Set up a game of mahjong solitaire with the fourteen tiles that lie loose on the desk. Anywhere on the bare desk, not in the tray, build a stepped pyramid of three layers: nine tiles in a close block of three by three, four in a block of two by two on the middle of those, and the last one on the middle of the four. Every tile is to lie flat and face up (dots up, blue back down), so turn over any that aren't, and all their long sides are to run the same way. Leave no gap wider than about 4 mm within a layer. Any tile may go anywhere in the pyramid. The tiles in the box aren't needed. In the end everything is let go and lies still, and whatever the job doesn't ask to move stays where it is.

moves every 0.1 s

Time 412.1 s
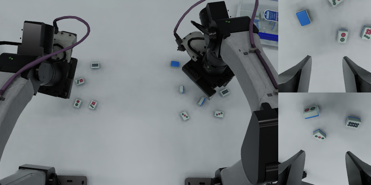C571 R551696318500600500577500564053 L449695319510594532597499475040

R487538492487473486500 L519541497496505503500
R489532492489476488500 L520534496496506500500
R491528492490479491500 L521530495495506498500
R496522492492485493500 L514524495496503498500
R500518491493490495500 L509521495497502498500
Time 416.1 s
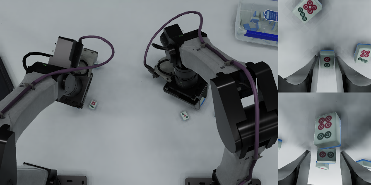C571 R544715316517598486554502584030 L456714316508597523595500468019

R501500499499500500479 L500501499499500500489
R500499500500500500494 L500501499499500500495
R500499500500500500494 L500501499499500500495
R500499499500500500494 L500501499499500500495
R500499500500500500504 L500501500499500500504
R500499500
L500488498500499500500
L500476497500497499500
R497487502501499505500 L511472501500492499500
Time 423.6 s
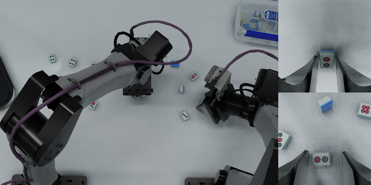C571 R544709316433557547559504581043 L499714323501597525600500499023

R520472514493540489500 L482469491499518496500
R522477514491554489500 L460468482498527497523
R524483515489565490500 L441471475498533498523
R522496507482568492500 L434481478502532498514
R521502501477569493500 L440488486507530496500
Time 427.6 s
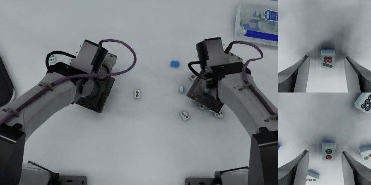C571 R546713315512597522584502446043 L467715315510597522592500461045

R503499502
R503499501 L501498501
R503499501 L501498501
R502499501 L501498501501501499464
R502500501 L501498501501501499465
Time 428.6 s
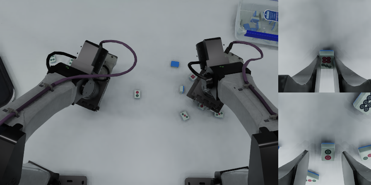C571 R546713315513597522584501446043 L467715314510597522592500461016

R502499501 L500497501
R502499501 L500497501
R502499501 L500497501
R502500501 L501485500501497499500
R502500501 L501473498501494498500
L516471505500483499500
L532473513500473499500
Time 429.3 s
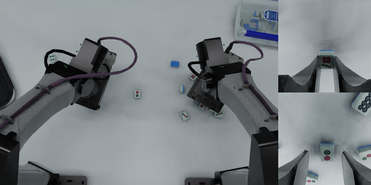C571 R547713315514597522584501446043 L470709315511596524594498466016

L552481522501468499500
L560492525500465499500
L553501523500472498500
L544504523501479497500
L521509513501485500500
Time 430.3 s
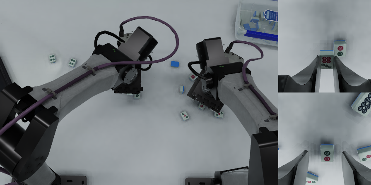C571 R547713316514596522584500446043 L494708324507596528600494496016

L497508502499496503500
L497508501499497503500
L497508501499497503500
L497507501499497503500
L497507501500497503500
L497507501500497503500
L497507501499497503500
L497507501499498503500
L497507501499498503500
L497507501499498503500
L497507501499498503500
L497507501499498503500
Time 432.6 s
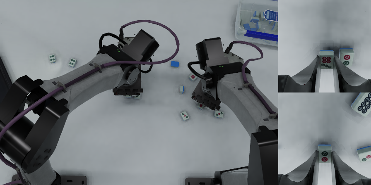C571 R547713316514597522584500446015 L493713323502597526600498499016

R500501499499500500495 L499507499
R500502499499500500495 L499504499
R501489496498500500505 L499502500499500501514
R501476494 L499502499499500501507
R500467497 L499502499
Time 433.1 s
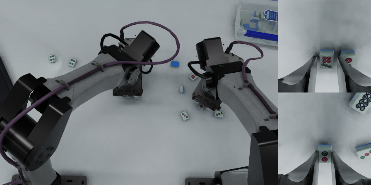C571 R547712315514597520584499446015 L493715323501597525600499499024

R500459501502500500500
R497464503503499501500 L501490502503500498500
R495473501502498500500 L504478505506500495500
R481486504501493500500 L492471497498504496500
R468494511502489500500 L480465489490508497500
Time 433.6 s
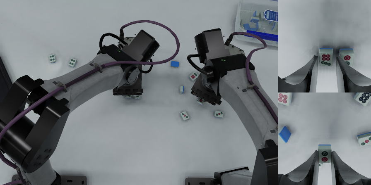C571 R544704317513596524586501450015 L492713323502597524600499498023

R456495514502483500500 L453465485478508498523
R451496517502480500500 L429467485469507499523
R445493517503478503500 L413470488466504498514
R440492517503476505500 L410475487464504497500
R438492517504476506500 L414490492467503497500
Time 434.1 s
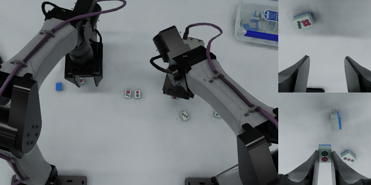C571 R526705319508596525596500472015 L464704327500600500600500504045

R437492516503476506500 L417499499471501497500
R442492515503478506500 L440511503481502496500
R446493513502479506500 L460518507489503495500
R463502509501485505500 L486519494492503497500
R477512505500490504500 L502518489492503498500
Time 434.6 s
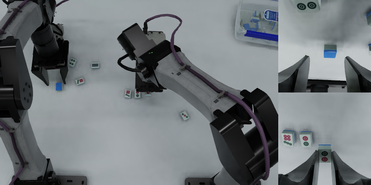C571 R507705324498596528600503497016 L440712330501597477600501509045

R491514504501497502500 L505510490495502499500
R497514503501501500500 L504506489495502498500
R498510501 L502503490496501498500
R497506502 L501501491496501498500
R497503502 L501500491496501499500
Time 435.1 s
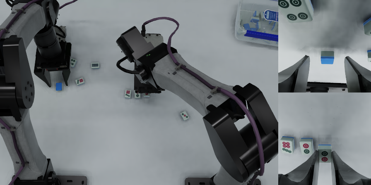C571 R506709324498596528600503498016 L441714330501597477600501508045

R497502502 L501500491496500499500
R498502501 L501500491496500498500
L501500490495501498500
L501500490495501498500
L501500490495501498500
L501500490495500499500
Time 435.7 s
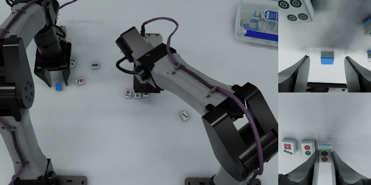C571 R505710324498596529600503498016 L441714330501597477600501508045

L501500490495500499500
L501499490495501499500
L501499490496501498500
L501499490496501498500
L501499490496500499500
L501498492496500499500
L501498492496500499500
L501498492496501498500
L501498492496501498500
L501498492496500499500
L501498492496500499500
L501498492496500499500
L501498492496501498500
L501498492496501498500
L501498492496500499500
L501498492496500499500
R500502500 L501499490495500499500
R500504500500500499500 L501500487494500499500
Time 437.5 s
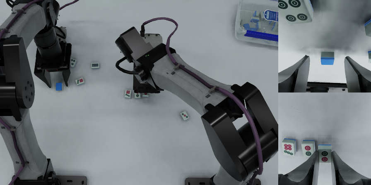C571 R505710325498596529600503498016 L441715330501597476600501508045

R501508499499500498500 L501500487494501499465
R502510497497500498500 L501500487495501499465
R503510497497500498500 L501499489495500499478
R503508497497500498500 L501499489495500499495
R502505498 L501499489495500499495
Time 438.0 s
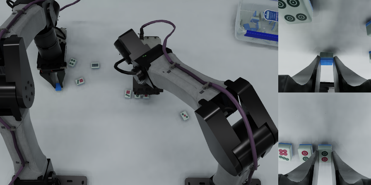C571 R505713324500596526600501498016 L441715329501597475600501508016

R502503499 L501499489495500499495
R501502499499500499514 L501485492498503498504
R501502499499500499507 L500470494501505498500
R501501499 L499467504510507498500
L499465515520509498500
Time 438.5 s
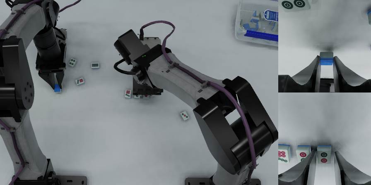C571 R506714324501597526600500498023 L440712328501597476600500505016

R499488502503500503500 L499465527533512499500
R497476505506500505500 L500471535542515500500
R499470500502494505500 L502476539548517497500
R502466495498487504500 L505477544552518494500
R509472490490474502523 L506474544554520493500
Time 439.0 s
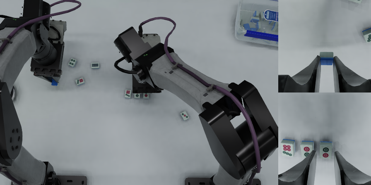C571 R505710325498596528600502500023 L440706331501599512600500491016

R516480486484463500523 L508470546556522492500
R527485485480453496514 L507464544557523491500
R534491484478445494500 L507458544559523491500
R534495483477441492500 L508453541559524491500
R534496481476440492500 L510448538560526491500
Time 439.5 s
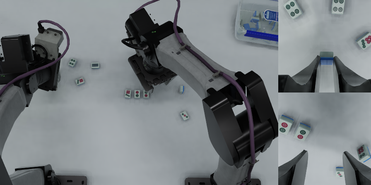C571 R514706325496600508585499553045 L441705333521577560595499469016

R535494486479440487500 L509445533559526491500
R537493491482440482500 L509443527559527491500
R540495490483442480500 L507452521552524491500
R542497489484443478500 L505461515545521492500
R531495493491453482500 L502468513537517495500
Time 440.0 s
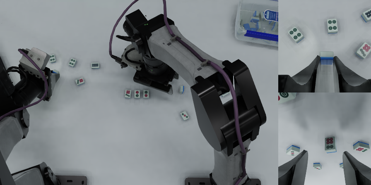C571 R523706326515599497534498594045 L441704335542541581589499454016

R522493499497463487500 L500473511530513498500
R516507497497475492500 L500477510524510500500
R511519499496483495500 L501485508518508500500
R508519497497491497500 L502491505513506500500
R506517495498496497500 L502493505510504500500
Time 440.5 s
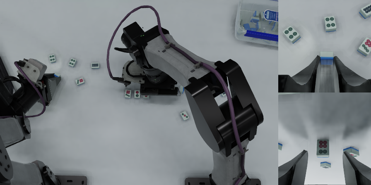C571 R527711325524597499510498599045 L441708334549531582586499449016

R506512494498498497500 L501491506508502501500
R505506493497499497500 L501492506506500501500
R505503494497499498500 L501489506506500502500
R505502493496499498500 L499489507506500502500
R505501493496499498500 L499487507507501502500
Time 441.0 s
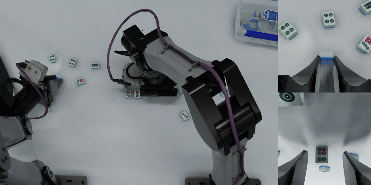C571 R527713326525597500509497600045 L441710334549532581586497450016

R505501492496499498500 L499487507507501502500
R505501492496499498500 L499487507507501502500
R505501492496499498500 L499487507507501502500
R505501492496499498500 L499487507507501502500
R505501492496499498500 L499487507507501502500
R505501492496499498500 L499488507507501502500
R505501493496499498500 L499489506506501501500
R505500494497499498500 L500492504504501501500
R504500494497499498500 L500494502
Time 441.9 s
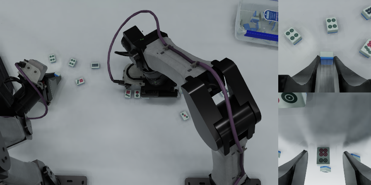C571 R528714325525597500509498600045 L441708335548529583586500450016

R504499495497499498500 L500495502
R503499495497499498500 L501495502
R503499495497499498500 L501495502
R503498496 L501495502
R503498496 L500495502
R503497496 L500495502
R503497496 L500495502
R503497496 L500495502
R503497496 L500495502
R503497496 L500495502
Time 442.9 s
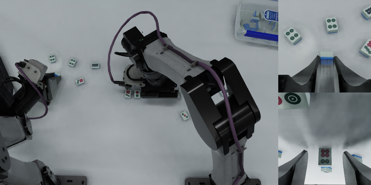C571 R528714324526597498509499600045 L441708335548529583586500450016

R503498497 L500495502
R502498499 L500495502
L501495502
L500495502
L500495502
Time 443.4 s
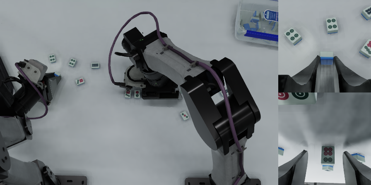C571 R529714323527596497509501600045 L441708335548529583586501450016

L500495502
R497501505502500501486 L501498501501501500500
R495503508504500502486 L501500500500501499500
R495503508504500502470 L502504499499501499500
R495503508504500503478 L502508498497501498500
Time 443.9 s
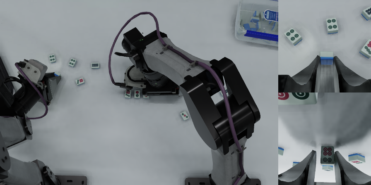C571 R529714323527596497508501600023 L441708335548529583586501450016

R495503508504500503487 L503511496496501497500
R495503508503500503495 L503512496495501497500
R493488505502502506495 L503510496496501497500
R492474502500504509495 L503510496496501497500
R486463502502509515504 L503510496496501497500
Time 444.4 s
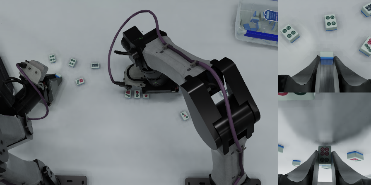C571 R528712324526596496509501600016 L441710335549530582586499449016

R481456502503514520500 L503509495495500497500
R475460507508522529500 L502509495495500497520
R469467512510528535500 L502510495494500497520
R463474518514533541500 L502509495494500497515
R457478526519536546500 L502509495495500498500
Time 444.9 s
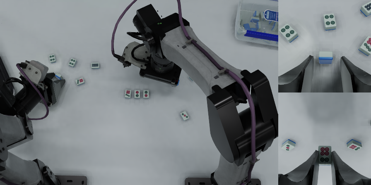C571 R523702327497600502534499594016 L441711335549530582586498449035

R458478530525538547500 L502502494492500497500
R459473535529539547500 L502496494490500495500
R460465539534540546500 L501486493490499499500
R459458543539540546500 L498480493490499503500
R463451542542541546500 L497486490485499507510
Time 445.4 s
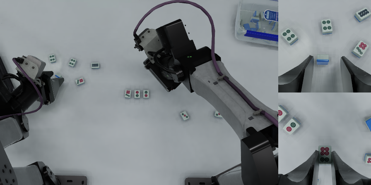C571 R516701328468587537574498567016 L442704334549534580586496449037

R468444543545543545500 L496496488479498510510
R471439539548544544500 L496507486471497514507
R476434536550546544500 L495514482466496517500
R481442528548545539500 L493518480461497520500
R486449523546545536500 L491521477458497522500
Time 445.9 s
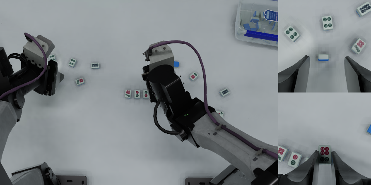C571 R509699330475553581596501529016 L442700335541561568587497450045

R487457517541539531500 L490519476456497523500
R488467510535534527500 L490518472455496523500
R486464510530525523500 L489511471456497524500
R482459512527518521500 L488505470458497524500
R491472511519512517500 L487501469457497524500
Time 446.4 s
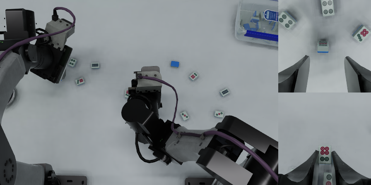C571 R503701330495528596600502505016 L443702336524590537587497451045

R497488507513508513500 L486499467456498525500
R498492506509505512500 L486495468456499525500
R497494504506503512500 L486492467456500525500
R497492502505502512500 L487490471461500523500
R497492500505502512500 L488490476465501521500
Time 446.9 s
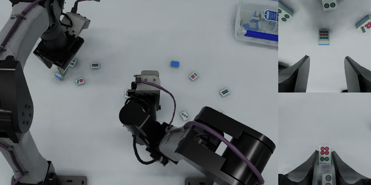C571 R504705330500525597600501500016 L443702337499600495587499450045

R497490501505502512500 L490495480471501516500
R496487502506502512500 L492500484476501512500
R495484503507502513500 L493514486484500509500
R495484503507502512500 L494527490490500506500
R495483503506501512500 L494526488492500506500
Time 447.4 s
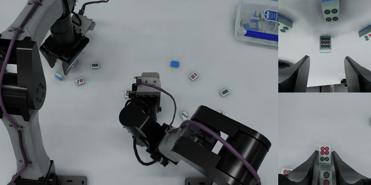C571 R505707329501525597600500499016 L444706338492598483587498450045

R495483503506501512500 L494526486491500506500
R495483504506501512500 L494517485491500506500
R495483504506501512500 L493510485491501506500
R494483504506501512500 L493505484492501506500
R495483504506501513500 L492504483491501506500
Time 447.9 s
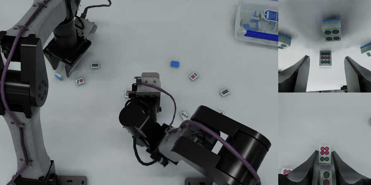C571 R505707329501525597600500499016 L444712339491598483587499451045

R495483504506501512500 L492503483491501505500
R495483503506501512500 L492503483491501505500
R494483504506501512500 L492503483491501505500
R495483504506501512500 L492502482491501505500
R495483504506501512500 L492502482490501505500
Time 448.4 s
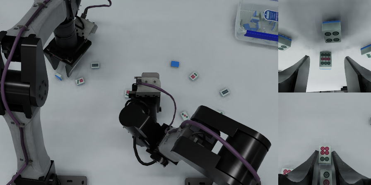C571 R505707329501525597600500499016 L444712339491598483587499450045

R494483504506501512500 L492502482490501505500
R494483504506501512500 L492502482490501505500
R495483504506501512500 L492502482490501505500
R495483504506501512500 L492502482490501505500
R494483504506501512500 L493501482491500505500
R495483504506501512500 L494499484492500504500
R495482504506501512500 L496497487494500502500
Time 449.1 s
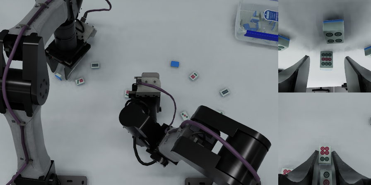C571 R505707329501525597600500499016 L443713337488597480587500450045

R494483504506501512500 L498498489495500502500
R494483504506501512500 L498498490495500501500
R495483504506501512500 L498498490495500501500
R494483504506501512500 L498498490495500501500
R495483504506501512500 L498498491495500501500
R494482504506501512500 L498498491496500501500
R494483504506501512500 L499498492496500501500
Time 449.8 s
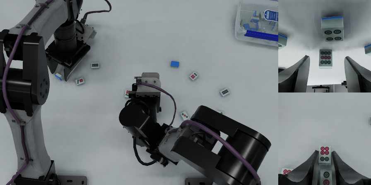C571 R505707329501525597600500499016 L442713336487597478587500450045

R495483504506501512500 L499498494
R495483504506501512500 L499498494
R494483504506501512500 L499498494
R495483504506501512500 L499498495
R495483504506501512500 L499498495
R494485503506501512500 L500503501500500500500
R494487502506501511500 L501507508503500500500
R495491502505501510500 L501507507503500500465
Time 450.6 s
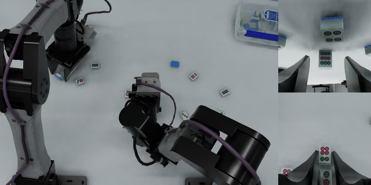C571 R505708329501526597600500499016 L442714336487597477587500450038

R495494501504501509500 L501506507503500500465
R496494502504501509500 L500503505503500500479
R496494502504501509500 L500502504502500500495
R496493502504501509500 L500502504502500500495
R496492502504501509500 L500502504502500500495
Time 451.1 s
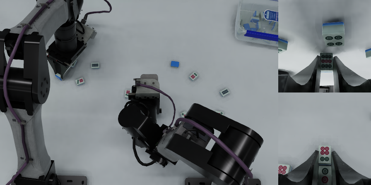C571 R505710329502527596600497499016 L442714337487597478587500450016

R496492502504501509500 L500485503503500500504
R496492502504501509500 L500469502
R496492502504501509514 L507458503505499496500
R495492502504500509507 L514449505508498492500
R495492501504500509500 L523453511517494488500
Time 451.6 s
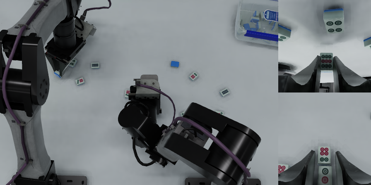C571 R505711329502527596600497499026 L442711337487597478587500450015

R495490502504500509500 L530460516525491485500
R492477504506500513500 L538469519532489482500
R490466505509500517500 L544478522536488479500
R488467505504496512500 L548479525540486478500
R486471505500493507500 L551476529544485476500
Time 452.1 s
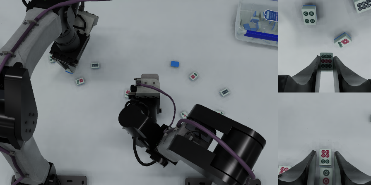C571 R505708329501527596600499500023 L454703338503599510593501462015

R486473503494486504522 L548470531548484478500
R485475502489481502522 L545464533550483479500
R488477503484474501514 L545459534552482479500
R488481502480467500500 L545455533552481479500
R494488501475462497500 L543451530553480478500
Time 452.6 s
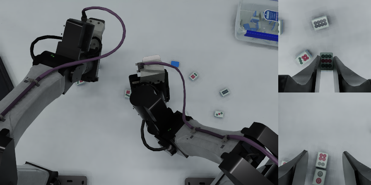C571 R506703331483546587598497520045 L469701336514583554597498478015

R497492499472459494500 L541446529554479477500
R502497499470459491500 L539442525554478476500
R506503498468459488500 L537438522553477476500
R510504498468460484500 L536445516550478477500
R514506496468462481500 L533453511546478478500
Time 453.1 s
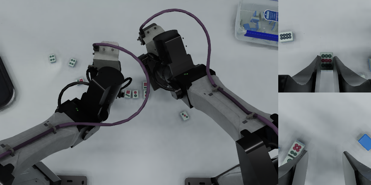C571 R514704336470581551583496556045 L485699333512547587599493490015

R514500494470462482500 L529463507539482481500
R514496494471462482500 L525470503533485485500
R518496496474464476500 L520468504527489486500
R523495499476465471500 L517468504523493488500
R526495502480466468500 L509478506516495491500
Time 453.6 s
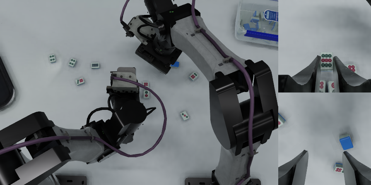C571 R519704341486599510552499586045 L494700330506523597600492495015

R526493506483467467500 L505490506511496494500
R520494508489471471500 L503495505507497494500
R515495512493476474500 L503496504505498493500
R512498509495481480500 L502494502504499493500
R510502507496486485500 L502494501504499494500
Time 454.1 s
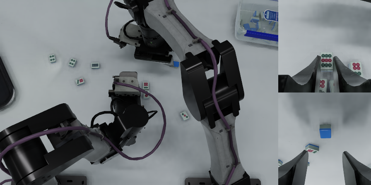C571 R523705346516599498523499597045 L494705330504522597600494497015

R507515505498491492500 L502491501504499493500
R503527506500495497500 L504488502505499493500
R501528503501500498500 L505484503505498492500
R500528500502503498500 L505484504505498492500
R498519502503503499500 L505484504505498492500
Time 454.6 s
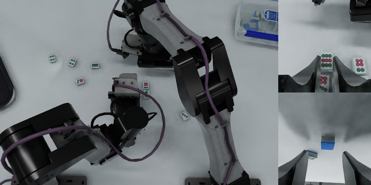C571 R526712344526596493515503599045 L493707329504523597600495497015

R496511504505503500500 L505484504505499492500
R496506506505503501500 L505485504505499492500
R496506505504503501500 L505484504505499492500
R497505505504504501500 L505484504505499492500
R497505504504504501500 L505484504505499492500
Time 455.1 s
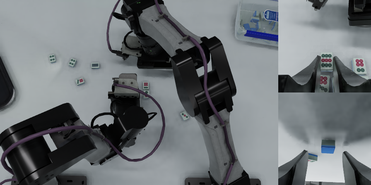C571 R526713344527596494515502599045 L493707329503523597600495498015

R497505504504503502500 L505485504505499492500
R497505505504503502500 L505484504505499493500
R497505505504503502500 L505485504505499493500
R496505505504503502500 L504486504504499494500
R496505505504503502500 L504486504504499494500
R497505505504503502500 L504487503504499494500
R497504504504503502500 L504487504504499494500
R497504504504503502500 L504487503504499494500
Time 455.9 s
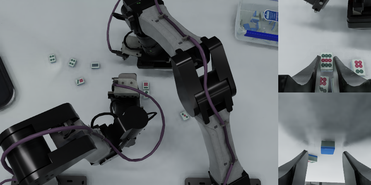C571 R526713344527596494516502599045 L493706330503522597600494498015

R497504504503503501500 L504487503504499494500
R497504505504503502500 L504487504504499494500
R497504505504503502500 L505487504504500494500
R496504505504503502500 L505487503504500494500
R497504505504503502500 L505487503504500494500
R496504505504503502500 L505487503504500494500
R496504505504503502500 L505487503504500494500
R497504505504503502500 L505487503504500494500
R497504505504503502500 L504489503504500495500
